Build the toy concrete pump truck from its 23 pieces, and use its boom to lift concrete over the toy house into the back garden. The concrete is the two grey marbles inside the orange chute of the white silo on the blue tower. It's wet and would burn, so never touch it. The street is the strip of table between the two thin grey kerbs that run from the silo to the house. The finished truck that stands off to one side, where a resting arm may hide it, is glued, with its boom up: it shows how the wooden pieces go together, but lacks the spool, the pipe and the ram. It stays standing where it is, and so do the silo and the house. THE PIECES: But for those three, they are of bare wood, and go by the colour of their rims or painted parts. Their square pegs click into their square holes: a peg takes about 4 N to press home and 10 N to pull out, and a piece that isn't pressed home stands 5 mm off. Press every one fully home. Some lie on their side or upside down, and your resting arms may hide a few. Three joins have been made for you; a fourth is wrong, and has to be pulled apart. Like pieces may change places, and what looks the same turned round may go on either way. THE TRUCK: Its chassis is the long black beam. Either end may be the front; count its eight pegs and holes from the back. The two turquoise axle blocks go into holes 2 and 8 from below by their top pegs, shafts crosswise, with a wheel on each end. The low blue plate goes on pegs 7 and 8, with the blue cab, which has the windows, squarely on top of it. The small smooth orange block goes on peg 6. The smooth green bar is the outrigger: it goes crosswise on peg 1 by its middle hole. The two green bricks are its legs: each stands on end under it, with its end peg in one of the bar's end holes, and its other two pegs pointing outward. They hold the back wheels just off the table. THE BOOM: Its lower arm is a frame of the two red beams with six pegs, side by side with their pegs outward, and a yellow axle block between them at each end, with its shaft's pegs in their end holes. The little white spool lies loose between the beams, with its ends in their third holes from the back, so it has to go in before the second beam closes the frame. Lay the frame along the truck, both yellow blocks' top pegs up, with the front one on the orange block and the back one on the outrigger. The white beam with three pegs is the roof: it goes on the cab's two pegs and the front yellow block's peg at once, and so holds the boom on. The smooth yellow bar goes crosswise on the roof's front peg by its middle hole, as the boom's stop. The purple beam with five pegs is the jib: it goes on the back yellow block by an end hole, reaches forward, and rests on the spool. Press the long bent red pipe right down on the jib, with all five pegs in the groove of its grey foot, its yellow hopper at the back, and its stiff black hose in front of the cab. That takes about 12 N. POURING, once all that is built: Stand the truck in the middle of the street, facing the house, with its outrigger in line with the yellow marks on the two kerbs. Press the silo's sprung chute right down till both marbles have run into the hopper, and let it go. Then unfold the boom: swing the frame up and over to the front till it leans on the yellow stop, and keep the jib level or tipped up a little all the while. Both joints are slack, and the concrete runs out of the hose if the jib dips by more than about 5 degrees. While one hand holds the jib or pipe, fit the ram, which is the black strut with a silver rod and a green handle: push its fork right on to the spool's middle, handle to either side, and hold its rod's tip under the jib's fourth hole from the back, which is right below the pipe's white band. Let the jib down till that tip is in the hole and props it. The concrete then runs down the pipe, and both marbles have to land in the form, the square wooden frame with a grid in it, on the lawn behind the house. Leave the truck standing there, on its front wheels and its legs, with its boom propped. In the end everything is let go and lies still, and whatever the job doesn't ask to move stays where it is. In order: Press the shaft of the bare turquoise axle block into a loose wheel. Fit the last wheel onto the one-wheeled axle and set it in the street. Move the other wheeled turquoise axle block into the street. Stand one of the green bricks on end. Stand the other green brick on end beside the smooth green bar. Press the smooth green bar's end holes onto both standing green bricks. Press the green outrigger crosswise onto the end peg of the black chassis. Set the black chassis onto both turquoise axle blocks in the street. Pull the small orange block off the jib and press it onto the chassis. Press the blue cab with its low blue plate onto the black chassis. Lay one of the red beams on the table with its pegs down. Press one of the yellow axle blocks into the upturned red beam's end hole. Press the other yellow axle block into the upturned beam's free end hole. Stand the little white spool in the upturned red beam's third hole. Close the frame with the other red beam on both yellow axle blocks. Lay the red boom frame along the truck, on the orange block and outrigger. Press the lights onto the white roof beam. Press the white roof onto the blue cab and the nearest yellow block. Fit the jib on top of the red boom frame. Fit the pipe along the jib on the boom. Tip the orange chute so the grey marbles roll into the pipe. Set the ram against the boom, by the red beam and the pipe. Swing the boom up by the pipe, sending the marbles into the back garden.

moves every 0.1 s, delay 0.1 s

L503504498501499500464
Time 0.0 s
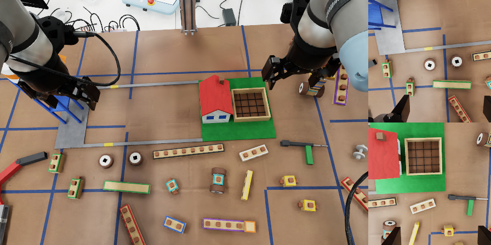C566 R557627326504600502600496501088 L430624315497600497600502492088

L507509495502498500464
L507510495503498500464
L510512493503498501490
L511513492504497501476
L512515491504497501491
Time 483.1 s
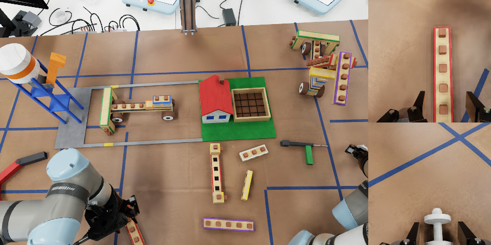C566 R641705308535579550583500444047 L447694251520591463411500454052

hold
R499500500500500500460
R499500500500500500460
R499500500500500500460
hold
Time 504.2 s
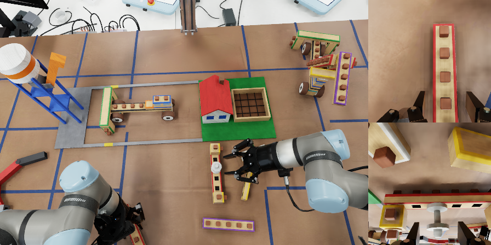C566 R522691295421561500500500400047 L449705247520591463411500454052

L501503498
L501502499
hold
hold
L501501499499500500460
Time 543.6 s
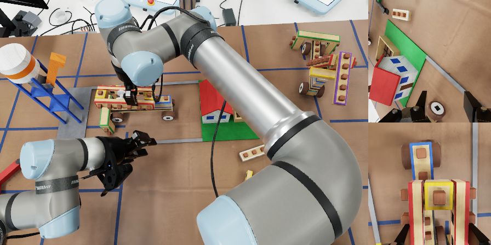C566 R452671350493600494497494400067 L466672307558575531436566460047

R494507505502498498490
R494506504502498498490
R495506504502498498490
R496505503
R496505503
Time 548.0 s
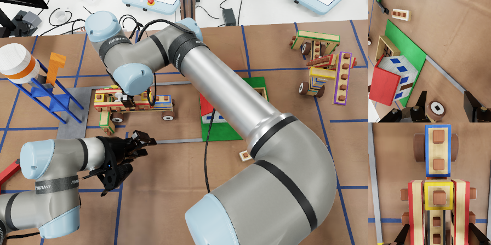C566 R447678353497600500503500400067 L466672307558575531436566460047

R500505499
R500506499
R500506499
R501506500
R501505500
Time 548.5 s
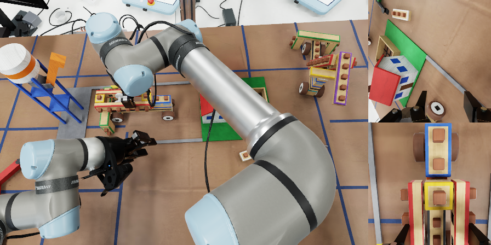C566 R447679353497600500503500400067 L466672307558575531436566460047

R501505500
R501505500
R501505500
R501505500
R501505500
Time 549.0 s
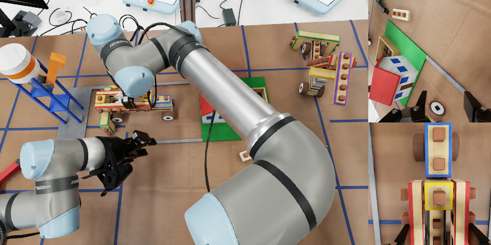C566 R447680353497600500503500400067 L466672307558575531436566460047

R501505500
R502505500
R502504500
R502504500
R502504500
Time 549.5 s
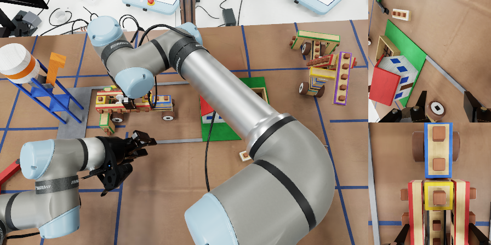C566 R447681353497600500503500400067 L466672307558575531436566460047

R502504500
R502504500
R502504500
R502503501
R502504501
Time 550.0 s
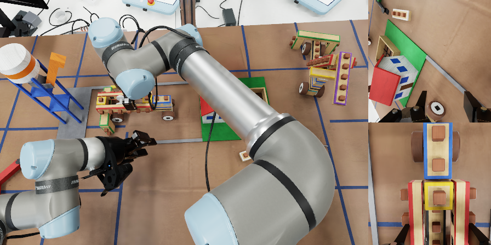C566 R447682352497600500503500400067 L466672307558575531436566460047

R502504501
R502505501
R501504501
R501505501
R501505500
R501504500
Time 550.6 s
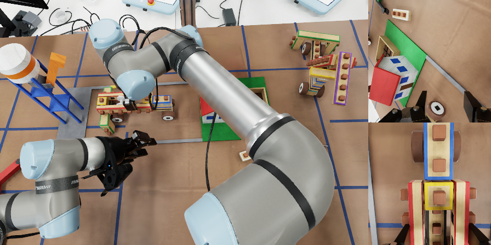C566 R448683353497600500503500400067 L466672307558575531436566460047

R501503500
R501502500
R501502500
hold
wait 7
R501500500500501500516
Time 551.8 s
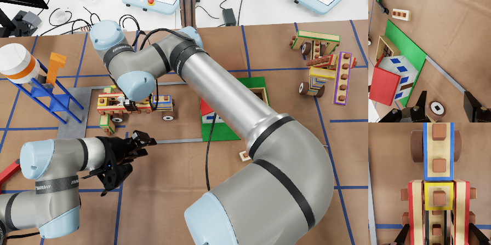C566 R448684353497600500503500400067 L466672307558575531436566460047

R501500500500501500516
R501500500500501500516
R501500500500500499516
R501500500500500499515
hold
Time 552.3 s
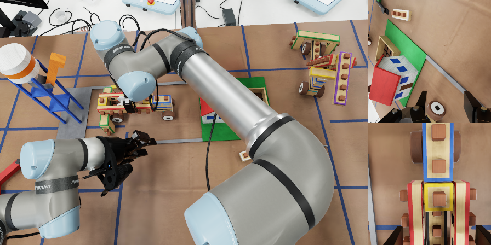C566 R448685353497600500502500400083 L466672307558575531436566460047

hold
hold
hold
hold
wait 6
R500500500500500501460
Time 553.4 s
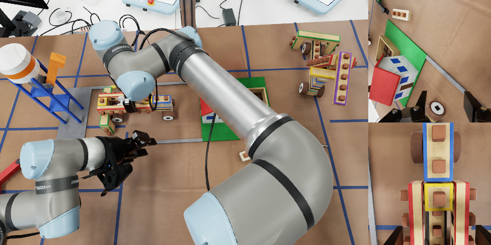C566 R448684353498600500502500400083 L466672307558575531436566460047

R500500500500500501460
R500500500500500500460
hold
R501498501500500500460
R502499501500500500460
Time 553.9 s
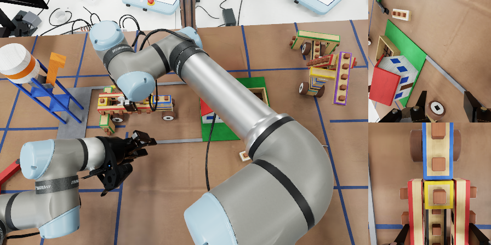C566 R447684352497600500502500400067 L466672307558575531436566460047

R501499501500500500460
R501499501500500500460
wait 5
R500499500
R501499500
hold
hold
hold
hold
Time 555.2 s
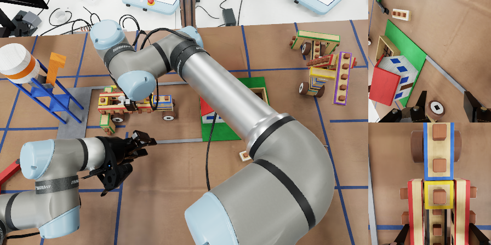C566 R448684353497600500502500400067 L466672307558575531436566460047

hold
R500500500500500500516
R500500500500500500516
R500500500500500500516
R500500500500500500516
R500500500500500500514
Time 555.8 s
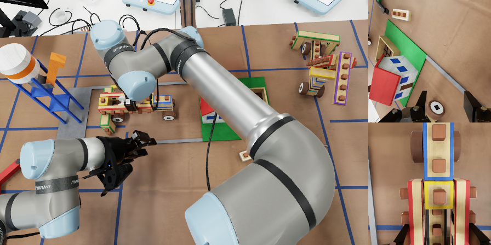C566 R448684353497600500502500400076 L466672307558575531436566460047

hold
hold
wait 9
R500496500 L505502497501501502489
R500491500 L510503495502503503489
R500490500 L511504494502503504489
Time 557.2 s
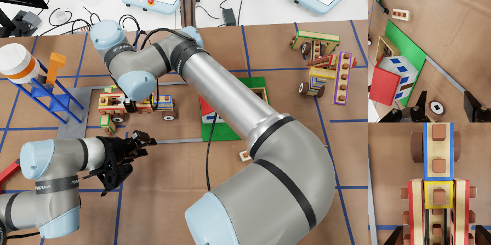C566 R448684353497600500502500400083 L467672307558575531436566461047

R501487500 L514505492502504505490
R501486500 L516506491502504505500
R502485500 L518506490502505506500
R502485500 L520506490502505506500
R502484500 L521507489502505506500
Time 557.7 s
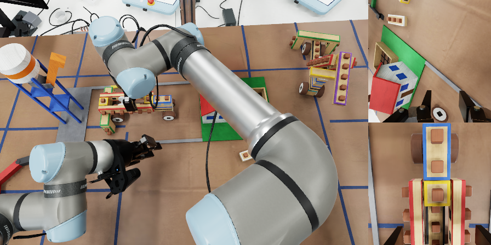C566 R449681352497600500502500400083 L471674304556577530431564465036

R502484500 L521506490502505506500
R502485500 L520506491502505506500
R506486499 L520505491502505506500
R509488498 L521506491502506507500
R512489497 L521506490502506507500
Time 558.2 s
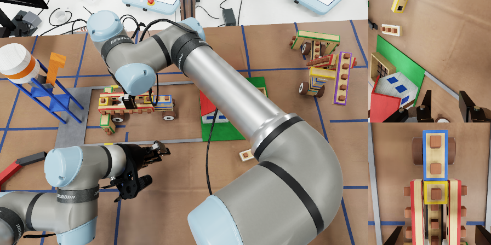C566 R449677352497600500502500400083 L477676301553580529426560470036

R514491496 L521506490502506507500
R515491496 L521506490503506507500
R516491495 L521506490503506507500
R516491495 L522505490503506507500
R514492495 L519505491502505506500
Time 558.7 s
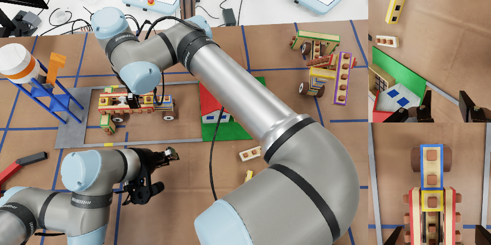C566 R453674351497600500502500400083 L483678297548583528420555477036

R516493495 L519505492502505506500
R518494494 L519505492502505506500
R520494494 L520505492502505506500
R522494493 L520505491502505506500
R522494493 L521505491502505506500
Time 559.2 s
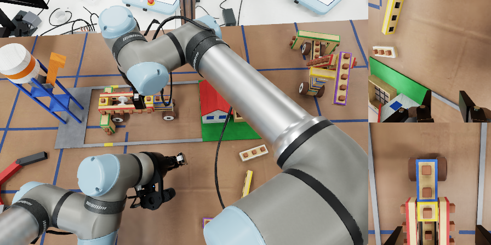C566 R459672349497600500502500400083 L489679295545585527415550482036

R523495492 L521505490503505506500
R523495492 L521505491503505506500
R523495492 L520505491503505506500
R523495492 L520505491502505506500
R523495492 L520506491502505506500
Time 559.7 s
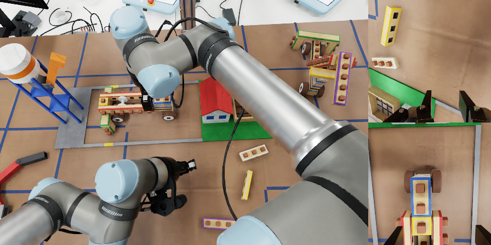C566 R465671347497600500502500400083 L495681292541587527411545488036

R523494493 L521506491502506506500
R523494493 L521506490502506506500
R522494493 L521506490502506506500
R522495492 L521506490502505507500
R522495492 L521506490502505507500
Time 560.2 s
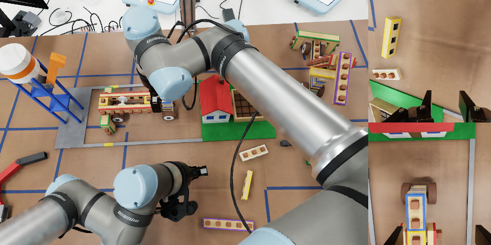C566 R472669344497600500502500400083 L501683288537589527408539495036

R522495492 L520506490502505507500
R522495492 L520505491503505506500
R523495492 L520505491503505506500
R523495492 L520505491503506506500
R523495492 L520505491502506506500
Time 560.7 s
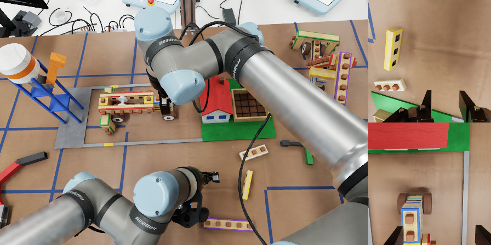C566 R479668342497600500502500400083 L507685285532591527406533500036

R523494492 L521506490502506506500
R523494492 L521506490502506507500
R523494492 L521506490502505507500
R522495493 L520506490502505506500
R522495493 L520506490502505506500
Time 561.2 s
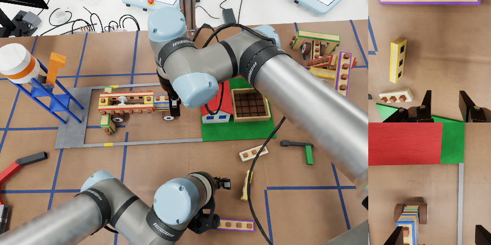C566 R486666339497600500502500400083 L513686282528592528404527507036

R522495493 L520506490502505506500
R523495492 L520506490502505506500
R523495492 L521506491503505506500
R523495492 L521505491503506507500
R523495492 L521505491503506507500
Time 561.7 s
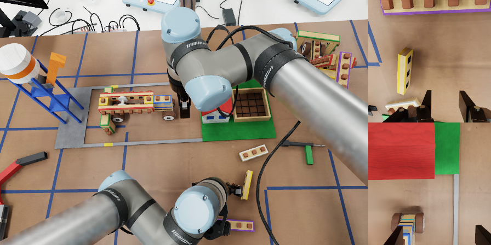C566 R493665337497600500502500400083 L519688279523593528403521513036

R523495492 L521505490502506507500
R522495492 L520506490502506506500
R522495493 L520506490502505506500
R522495493 L519506491502505506500
R522495493 L519505491502505506500
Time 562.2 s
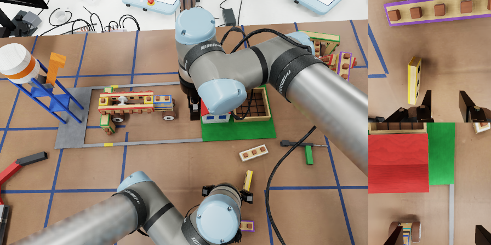C566 R500664335497600500502500400083 L525690276519594530403514519036

R523495492 L519505491502505506500
R523495492 L519505491502505506500
R523495492 L519505491502505506500
R523495492 L519505491502505506500
R522495492 L518505492502505505500
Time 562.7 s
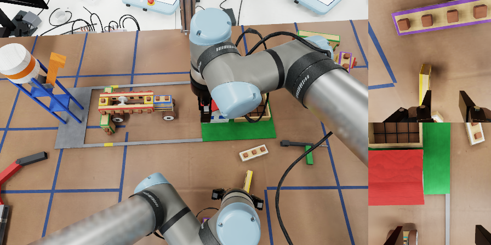C566 R507662332497600500502500400083 L531691273515594531403507524036

R522495492 L515504493502504505500
R521495493 L512503495502503504500
R520495493 L509503496501503503500
R518496494 L508502497501502502500
R517496494 L506502497
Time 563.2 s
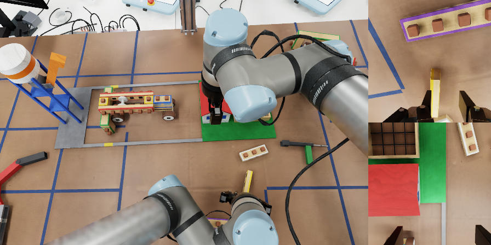C566 R513661330497600500502500400083 L535692271512594532404502528036

R515497495 L506502497
R514497495 L505501498501501501500
R512497496 L504501498
R511497496 L504501498501501502500
R510498496 L503501499
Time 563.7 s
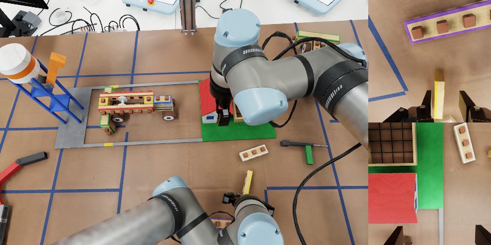C566 R518660328497600500502500400083 L536693271511594532404501529036

R509498496 L503501499
R508498497 L503501499
R507498497 L503501499
R506499498 L502500499
R505499498
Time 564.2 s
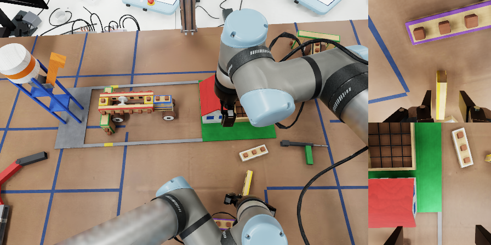C566 R520659327497600500502500400083 L537693270510594533405500530036

R505499498
R504499498
R504499498
R504499498
R504499498
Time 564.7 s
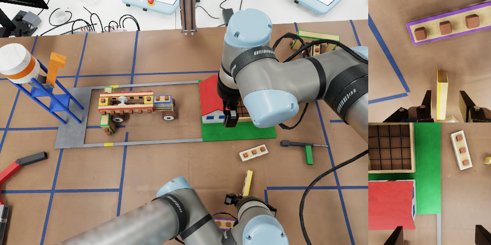C566 R522659327497600500502500400083 L537693270510594533405500530036

R504499498
R504499498
R504499498
R504499498
R503499498
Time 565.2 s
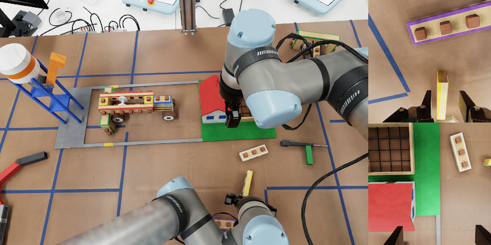C566 R523659326497600500502500400083 L537693270510594533405500530036

R503499498
R503499498
R503500498
R502500499
hold
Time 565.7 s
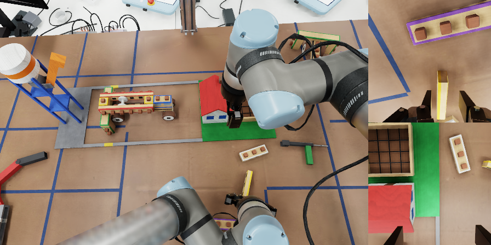C566 R524658326497600500502500400083 L537693270510594533405500530036

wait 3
L500503501
L501506502
L501510503
L501513505
L501514505
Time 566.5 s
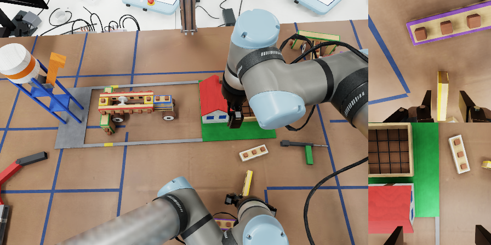C566 R524658326497600500502500400083 L538694270510594533405500530036

L501514505
L501513505
L501512504
L501511504
L501510504
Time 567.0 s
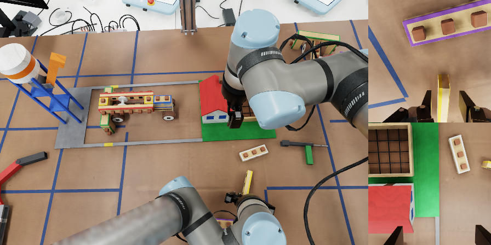C566 R524658326497600500502500400083 L538698272510594533405500530036

L501509504
L501508504
L501507503
L501506503
L501506503
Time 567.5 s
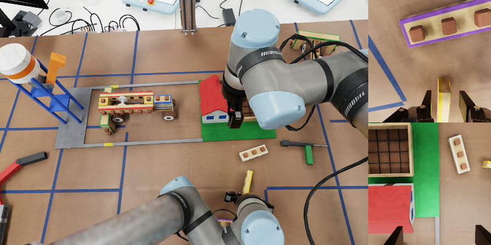C566 R524658326497600500502500400083 L538701273510594533405500530036

L501505503
L501505503
L501504502
L501504502
L501504502
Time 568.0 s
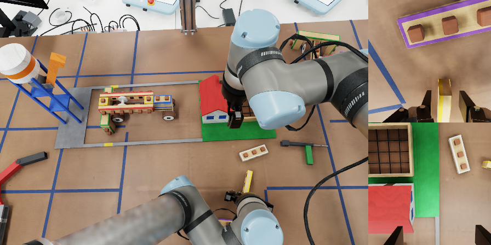C566 R524658326497600500502500400083 L538703273510594533405500530036

L501504502
L501504502
L501503502
L501503502
L501503502
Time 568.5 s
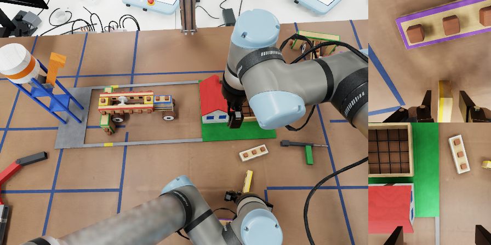C566 R524658326497600500502500400083 L539704273510594533405500530036

L500504502
L500504502
L500503502
L500502501
hold
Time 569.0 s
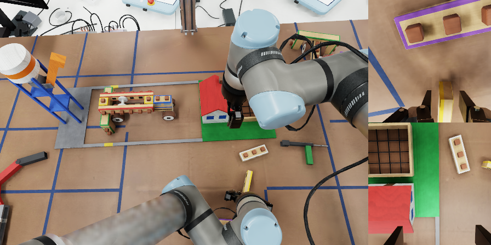C566 R524658326497600500502500400083 L539705274510594533405500530036

hold
L500500501500501500464
L500500501500501500464
L500500500500501500464
hold
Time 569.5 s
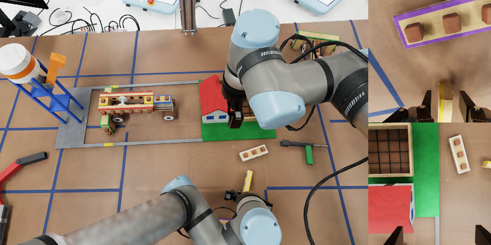C566 R524658326497600500502500400083 L539705274510594533405500530030

L500500500500500500476
L500500500500500500484
L500500500500500500484
L500500500500500500484
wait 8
R500499499499503500473 L500495500
R499499498499505500472 L500490500
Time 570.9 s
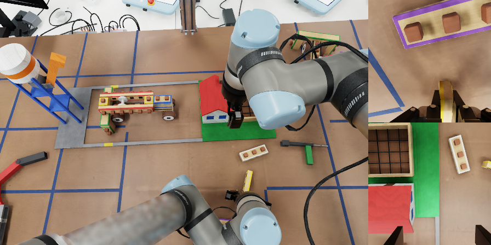C566 R524658326497600500502500400083 L539705274510594533405500531016

R499498496498509501472 L499484500500499499490
R498498495498512501490 L499479502500499498490
R497498494498515502486 L499476503500499497490
R497497494498514502500 L499478503500499497490
R497497493498516502500 L497479505500498493490
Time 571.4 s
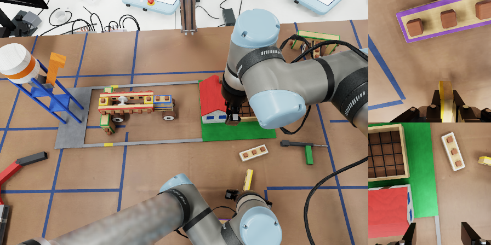C566 R524658325496600499493498400055 L539701274511594533405501530016

R498497492497518502500 L495480508500496489490
R498497491497520502500 L494480510500495486490
R497497491497521502500 L492480512500494483490
R497497491497521502500 L491481513500494481490
R497497491497522502500 L491481514501494480490
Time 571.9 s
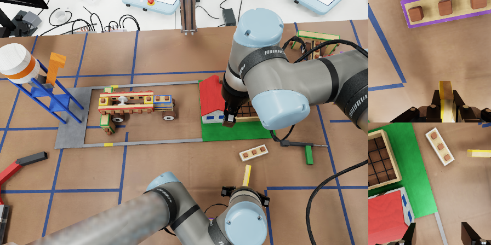C566 R523657323494600497474496404055 L537695277520592533404511526016

R498498492498517502500 L493485511501495484490
R498498492497517502500 L493484512501495484490
R498498492497517502500 L492484512500495484490
R498497492497519502500 L491483513500494482490
R498498493498516502500 L493486511500495486490
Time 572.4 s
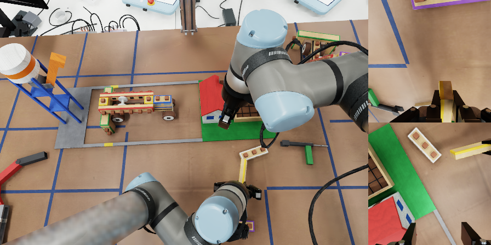C566 R522656320491600496456492411055 L535691280534587534406529521016

R498498493498516502500 L492485511500495485490
R498498492498517502500 L492484512501495484490
R497497492497519502500 L491483513501494482490
R498498493498516502500 L493486511501495485490
R498497493497517502500 L492485511501495484490
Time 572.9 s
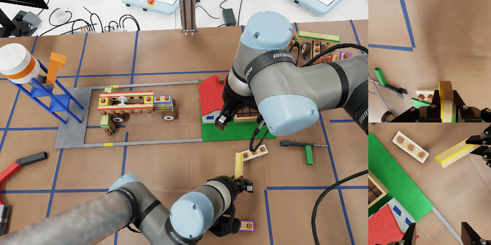C566 R521656318489599495441489420055 L532687284546581536412544516016

R498497492497517502500 L492485512500495484490
R497497492497519502500 L491484513500495482490
R498498493498515502500 L493487510500496486490
R498498493498516502500 L492487511500495485490
R498498492497517502500 L492486511500495484490
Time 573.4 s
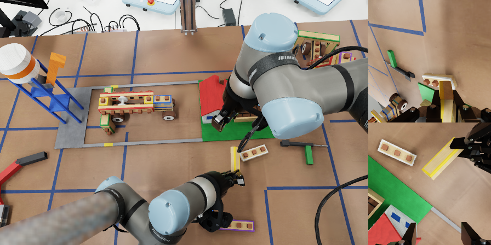C566 R521655316486599495428486432055 L530682288557572539419558511016

R497497492497519502500 L491484513500494483490
R498498493498516502500 L492487510500495486490
R498498493498516502500 L492486511500495485490
R498498493498517502500 L491486511500495484490
R497497492497519502500 L490485513500494482490
